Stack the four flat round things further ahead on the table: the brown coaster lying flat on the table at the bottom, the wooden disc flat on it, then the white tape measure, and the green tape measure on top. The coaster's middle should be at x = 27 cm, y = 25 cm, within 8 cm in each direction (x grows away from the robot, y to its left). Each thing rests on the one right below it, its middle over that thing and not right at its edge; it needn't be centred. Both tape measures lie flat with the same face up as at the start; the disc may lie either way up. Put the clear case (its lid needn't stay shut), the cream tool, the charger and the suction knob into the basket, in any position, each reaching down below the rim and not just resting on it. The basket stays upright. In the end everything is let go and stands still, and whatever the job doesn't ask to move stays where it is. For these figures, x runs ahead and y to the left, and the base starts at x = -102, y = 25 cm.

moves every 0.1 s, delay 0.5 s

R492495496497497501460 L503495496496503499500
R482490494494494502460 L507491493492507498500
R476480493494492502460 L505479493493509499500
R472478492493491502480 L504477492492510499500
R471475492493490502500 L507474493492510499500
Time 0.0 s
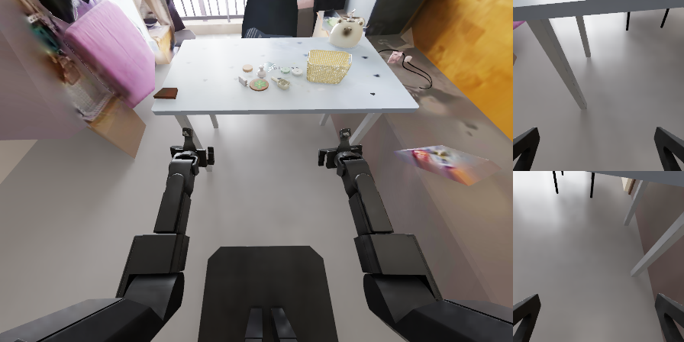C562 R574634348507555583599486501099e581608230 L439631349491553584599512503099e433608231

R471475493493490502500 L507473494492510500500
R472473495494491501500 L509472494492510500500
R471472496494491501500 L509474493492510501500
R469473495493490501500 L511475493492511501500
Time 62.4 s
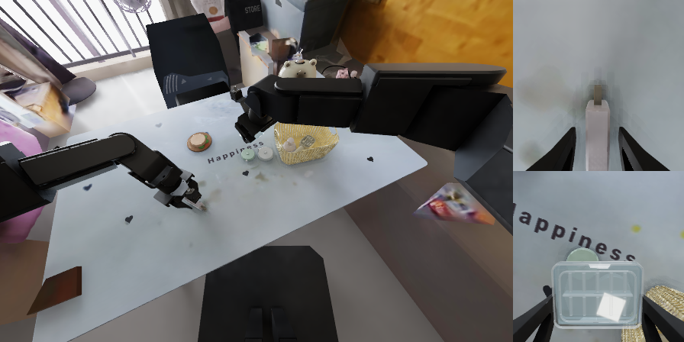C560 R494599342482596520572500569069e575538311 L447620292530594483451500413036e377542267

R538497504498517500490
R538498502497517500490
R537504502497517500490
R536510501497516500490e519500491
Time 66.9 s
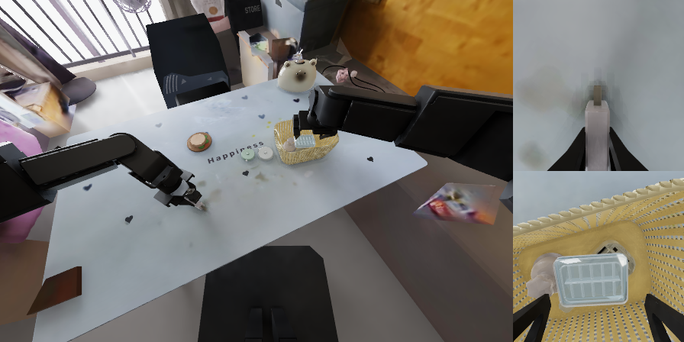C560 R540608347500599517600500498081e598543300 L448620292530594483451500413017e377542268

R518491488500495500500 L531487517501497500490
R519492487500495499500 L530487516500497499490
R518493488500495499500 L529488518501496500490
R518494488501495500500 L529488518501496500490
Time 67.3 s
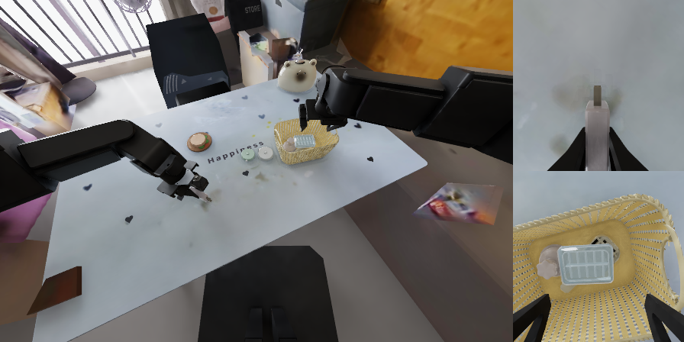C560 R543599346500598517600500500081e603537300 L454612296531594485457499410017e379540272

R519495487500495500500 L530488517500496500490
R520496486500495500500e520487484 L530488518500496500490
R519497487500495500500e518487484 L529488519501496500490
R520495488500495499500 L529488518500496500490
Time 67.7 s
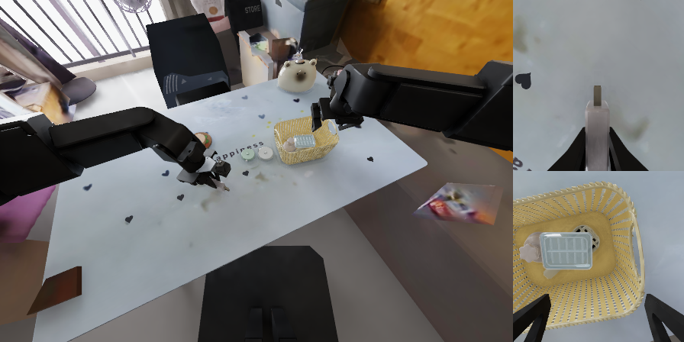C560 R551595343499598517600500505081e611533294 L467607302532594487462500408017e386540282

R519495489501496500500 L529488518500496500490
R519495488501496500500 L530487519501496501490
R520496487500495500500 L530487518501496500490e525501516
R519497487500495500500 L530487518501496500490e525501515
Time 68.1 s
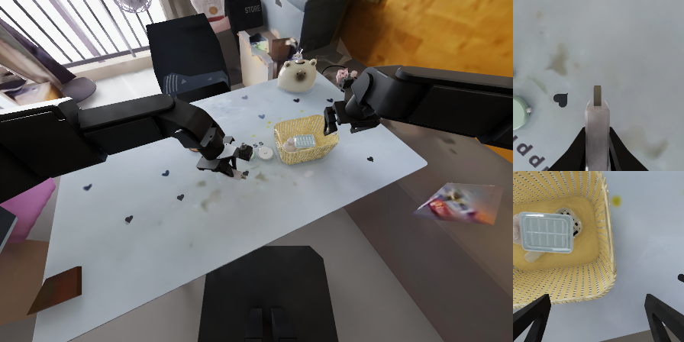C560 R559595338498599517599500512081e619530288 L480603309533594489468500405017e395540290

R520497487500496500500 L531485519500494499490
R519498486499496500500 L531485520500495499490
R519498486499496500500 L532484523501495499490
R519498487500496500500 L532487524502494499490
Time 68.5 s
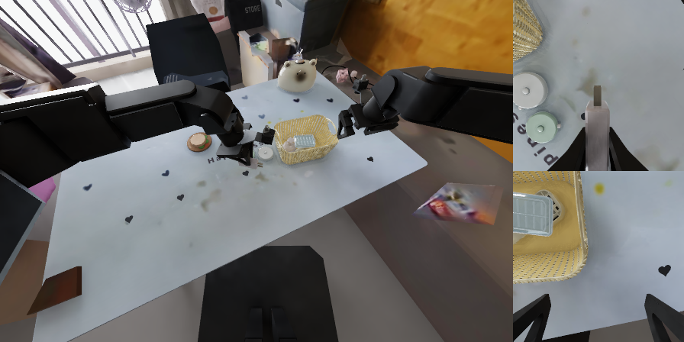C560 R568593334497598517598500518081e626526280 L492598316533594491474500403017e404540298

R519498487500496500500 L533491521501495499490
R520498486500496500500 L532493521501495499490
R520499486500496500500 L533494523500494499490
R520499486499496499500 L532494523501494499490
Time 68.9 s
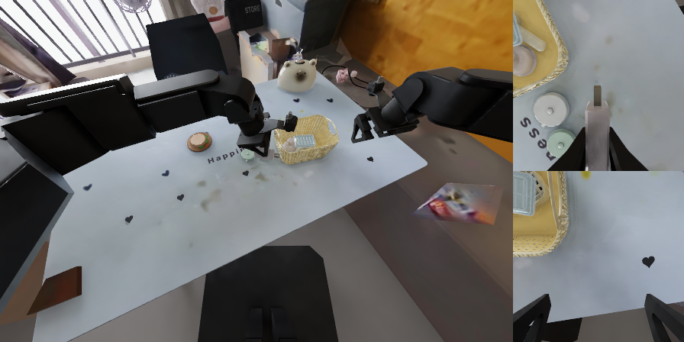C560 R576592330496598517597500524081e632523272 L504595321533594492481499402017e415540304

R519500486499496499500 L531500523501494499490
R519499488499496500500 L529505522501494499490e532496507
R522499488500496500500 L524515521501494500490e529501505
R523499489500497499500 L517524517501496502490
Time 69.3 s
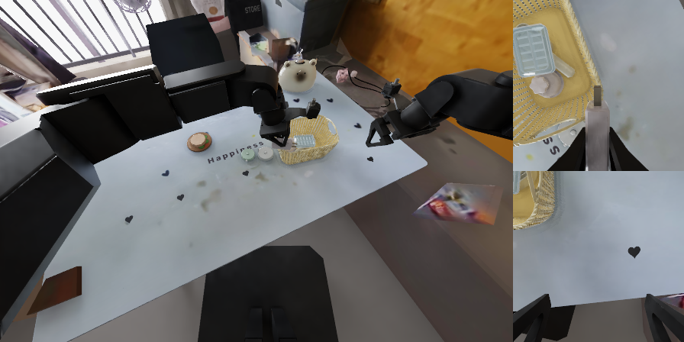C560 R584591326495598517596500530081e636520263 L517593328533594495487500401017e427540309

R517501493 L508519510500497501490
R513501495500500499500 L504521505
R510500495500498500500 L504521505
R514500494 L505522504500498501490
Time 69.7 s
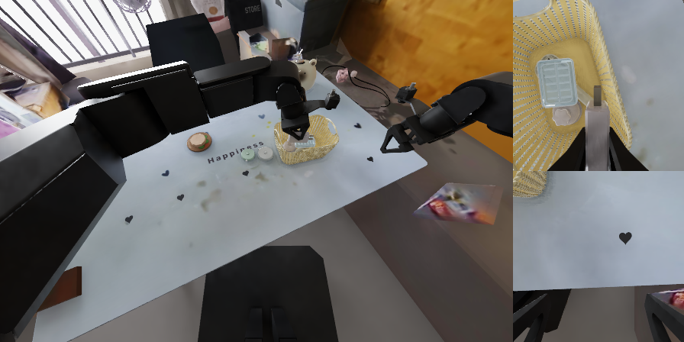C560 R591590320493598516593501537081e640517255 L530595335536593498495499400017e439540312

R512501496500500499500 L503517503
R508501496 L500514502
R507501496500499499500 L500512503
R508502496 L500511501
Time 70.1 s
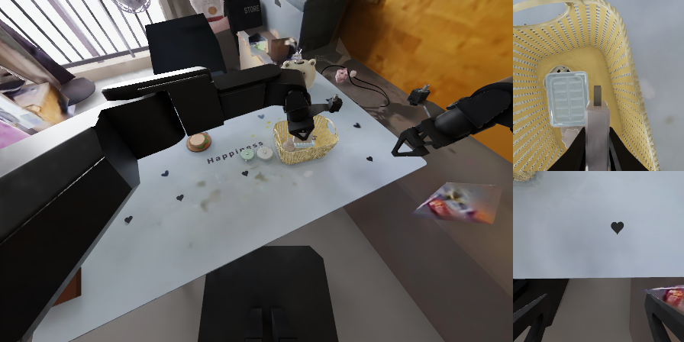C560 R596589318492598516592501540081e642515249 L534602339535594500498500400017e446542312

R508502497499499500500 L500511500
R507502497 L500510500
R507501497 L499510500
R506501497500500499500 L499511500
